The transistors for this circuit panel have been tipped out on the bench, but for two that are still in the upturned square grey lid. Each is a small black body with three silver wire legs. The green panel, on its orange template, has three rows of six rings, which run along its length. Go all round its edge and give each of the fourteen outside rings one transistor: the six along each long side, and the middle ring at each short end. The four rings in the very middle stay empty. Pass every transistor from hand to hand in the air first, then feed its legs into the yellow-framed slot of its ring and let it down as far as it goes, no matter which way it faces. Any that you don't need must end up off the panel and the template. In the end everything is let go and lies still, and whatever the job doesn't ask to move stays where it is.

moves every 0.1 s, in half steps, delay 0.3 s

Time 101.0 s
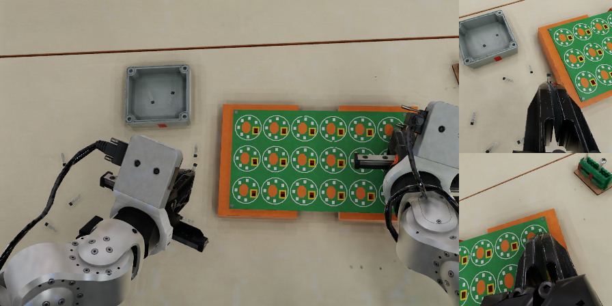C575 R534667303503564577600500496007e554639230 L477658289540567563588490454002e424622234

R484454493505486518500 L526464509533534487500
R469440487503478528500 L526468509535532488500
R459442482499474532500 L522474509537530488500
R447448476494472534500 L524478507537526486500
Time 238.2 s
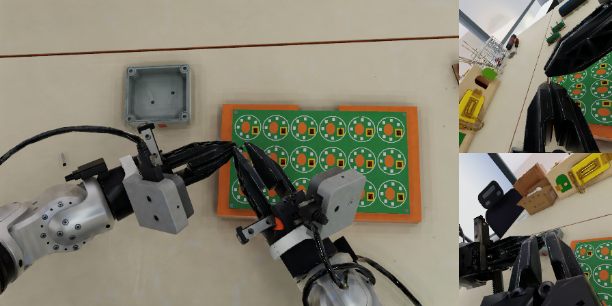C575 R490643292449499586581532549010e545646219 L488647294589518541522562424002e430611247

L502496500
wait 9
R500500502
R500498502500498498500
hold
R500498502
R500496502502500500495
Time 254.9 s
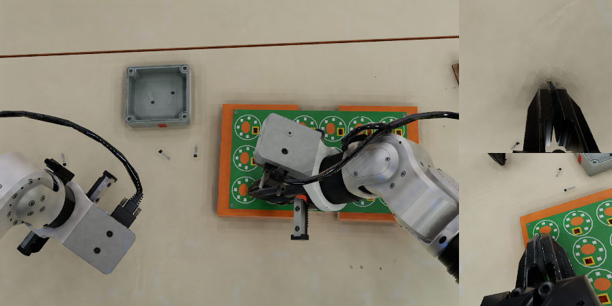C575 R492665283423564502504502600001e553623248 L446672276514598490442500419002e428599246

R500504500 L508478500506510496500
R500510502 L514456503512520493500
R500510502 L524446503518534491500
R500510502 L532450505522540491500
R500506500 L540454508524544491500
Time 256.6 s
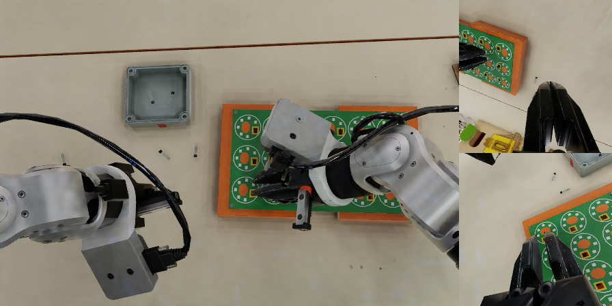C575 R494658284422562502515516598008e554620249 L470651282528594519405530489002e428591244

R510444508463528512500 L555470516534538504500
R506460506476518509500 L538476512524526501500
R506468506476518507500 L534478512522524501500
R506470508476518507500 L534480512524524503500
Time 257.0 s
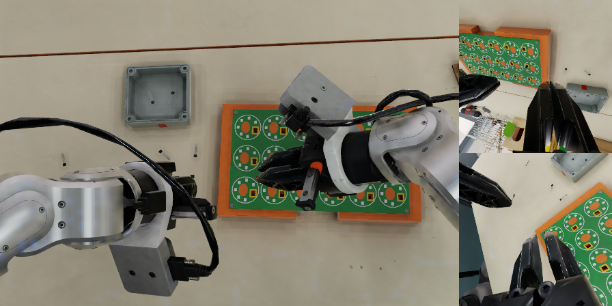C575 R495648285419558503530537588008e555617250 L480648284531591528405528516002e430591247

R504472508476516507500 L532480511524524503500
R498478506476516509500 L528482509524522503500
R496482506478516507500 L524482509522522503500
R496482504478514507500 L524482509522522503500
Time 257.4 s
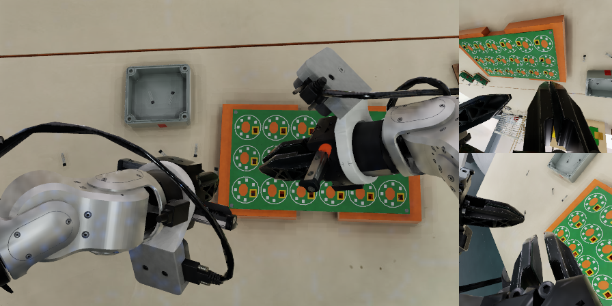C575 R496643286417556503537550578008e555615251 L485647285534588534408523532002e432591249

R496484504484510507500 L520484507518518503500
R494488504482512507500 L518486505520518503500
R490492504478514507500 L520484507522522505500
R488494501480512507500 L518486507522520505500
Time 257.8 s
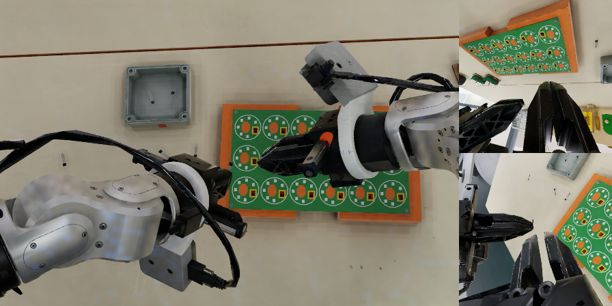C575 R495642287416555503541559569008e553615252 L487646286536585538411518543002e433591249

R490494502484510507500 L512488505518516503500
R494492502492504506500 L508488502512510501500
R496494500496502504500 L506490502506504500500
R498496500 L504490502
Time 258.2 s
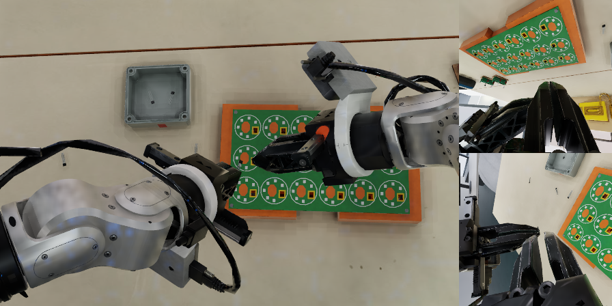C575 R494641288415552504544568558008e551615252 L490646287538582543417510554002e434591250

R496494498 L504490502
R496494498 L504490502
R496494498 L504490502
R496496496 L504488502
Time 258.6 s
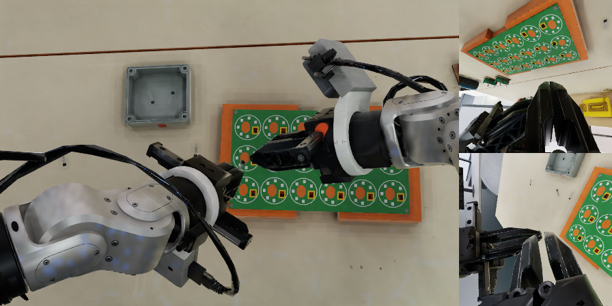C575 R494641288415552504545569557008e551616253 L490646287538582543417509555002e434591250

R498496498 L504488502
R498494498 L504490502
R498494498 L504490502
R498496498 L504490502
R498494498 L504490502
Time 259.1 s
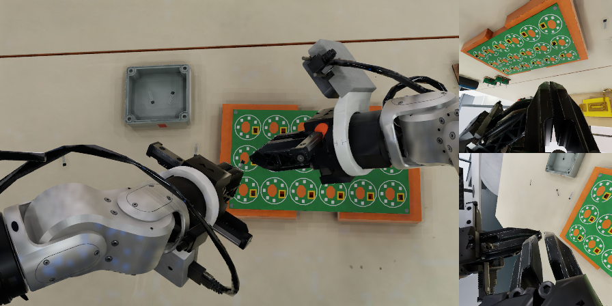C575 R494641288414552504545569557008e551616253 L490646287538582544417509555002e434591250

R498494498 L504490502
R492496496496498502500 L506486504
R488496493494498504500 L508484504
R490500498494498504500 L506488502
R496500500 L504494500
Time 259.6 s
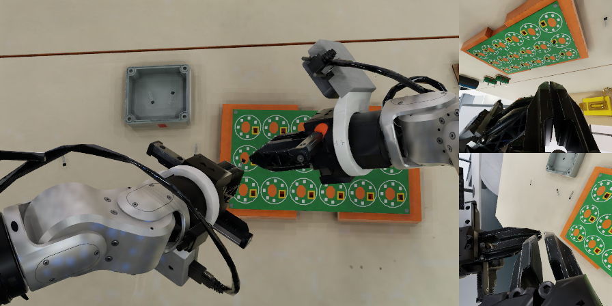C575 R493641288414552504545569557008e551616253 L490645287538581544417508556002e434591250

L498502498
R500496502 L496508498
R500496502 L498508498
R500494502 L498504500
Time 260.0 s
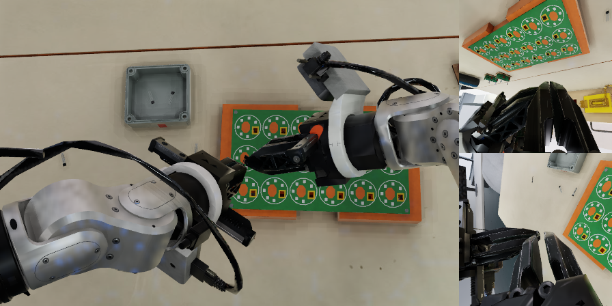C575 R492642287414551502543572555008e550616253 L491643287538581544417508556002e434590250

R500494502
R500494502
R500494502
R500494502
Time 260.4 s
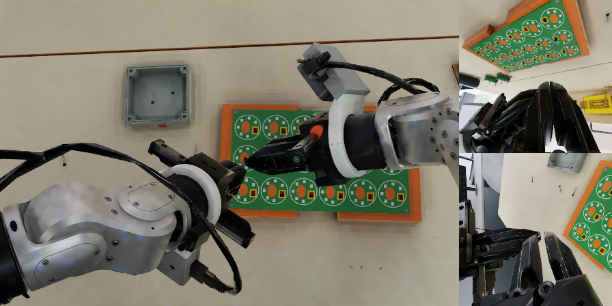C575 R492642287414551501543572555008e550616253 L491644287538581544418508556002e434591250

R500494502
R500494502
R498496502
hold
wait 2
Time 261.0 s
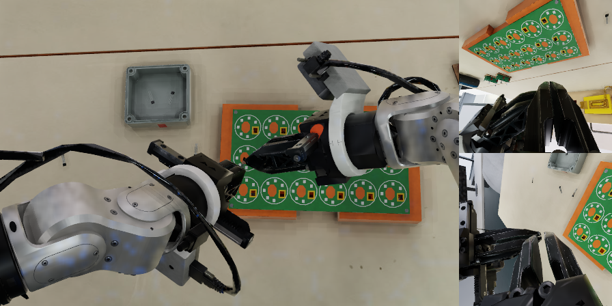C575 R492642288414551502543572555008e550616253 L491644287538581544418508556002e434591250

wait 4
R496500500502500500500
R494500498
R490502500
R488506499
R494506500
R502506500
R504506500
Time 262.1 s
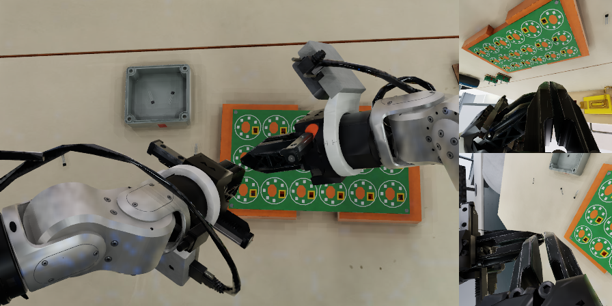C575 R491642288414550502543571556008e549616253 L491644287538581544418508556002e434591250

R504506500
R504504500
R504504500
R504504500
R504504500
R504504500
R504504500
R502504500
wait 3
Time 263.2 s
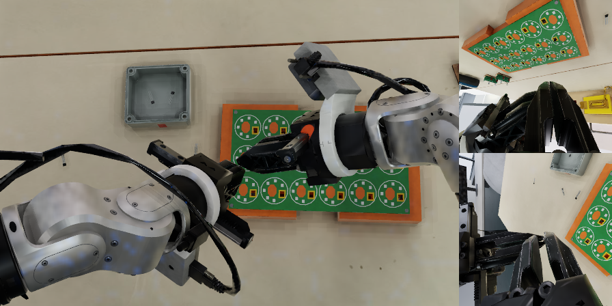C575 R490642288413550502543571556008e549616253 L490644287538581544418508556002e434591250

R500502500502502498495
R500502500502502500495
hold
hold
hold
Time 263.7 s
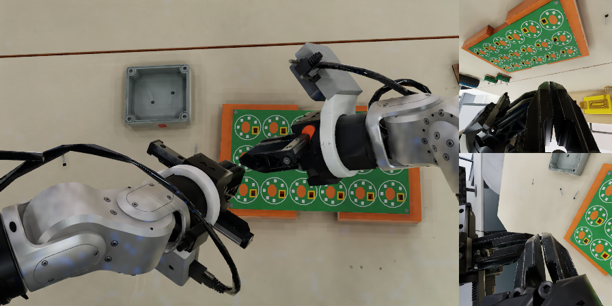C575 R490643288414550503543571556001e549617253 L490644287538581544417508556002e434591250

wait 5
L502500500500500500514
L500500500500500500513
L500500500500500500508
hold
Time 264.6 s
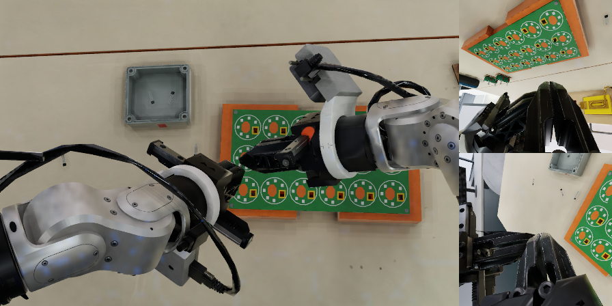C575 R491643288414551504544571556001e549617253 L490644287538581544417508556006e434591250

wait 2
R506496498501508488500 L490494502492490504500
R512494499503518476500 L478490503484478507500
R516494493507526476500 L465508514478470509500
R516494491513528485500 L459528524475468511500
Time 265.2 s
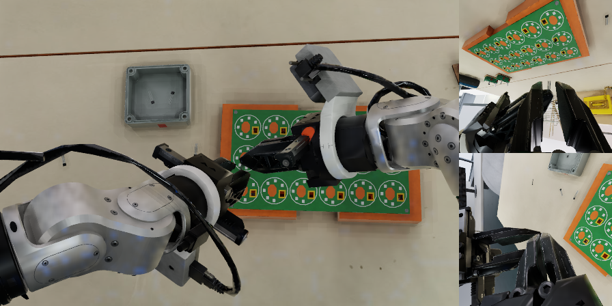C575 R491643288415553506547569555001e550618252 L490644287538581544417508555014e434591250

R514496491518528491500 L454546536477470511500
R510494494522528495500 L454556540479470511500
R506494498518522497500 L465548532486476509500
R504498498518520495500 L469550531488476509500
